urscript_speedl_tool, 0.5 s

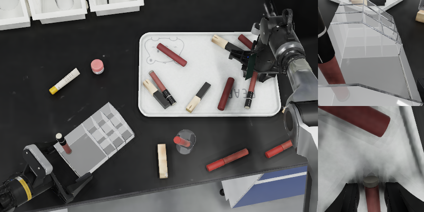R 258 951 523, 0 100 2, 95 0 -32, 25. L -210 942 281, 68 41 60, 66 -1 -75, 93. Camera 968, 0 91 41, 100 0 0

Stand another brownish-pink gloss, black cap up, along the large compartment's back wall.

speedl(in_tool([-0.030, 0.008, -0.052, -0.11, 0.26, 0.02]), a=5) # right
rq_move(194) # right
speedl(in_tool([0.000, 0.000, 0.000, 0.00, 0.00, 0.00]), a=5) # left
rq_move(40) # left
